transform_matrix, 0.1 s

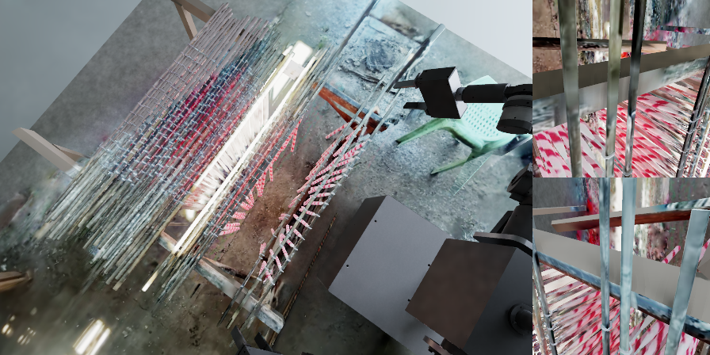R 493 -430 765, 62 -1 -78, -78 0 -62, 85. L 492 453 781, 61 1 -79, 79 1 62, 86. Camera 643 148 1544, 8 -12 -99, -82 -57 0
right matrix: -0.010 -0.783 0.622 0.493 -1.000 0.003 -0.012 -0.430 0.008 -0.622 -0.783 0.765; gripper: 0.085
left matrix: -0.016 0.788 0.615 0.492 1.000 0.011 0.012 0.453 0.003 0.615 -0.788 0.781; gripper: 0.086

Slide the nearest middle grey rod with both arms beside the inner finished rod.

done
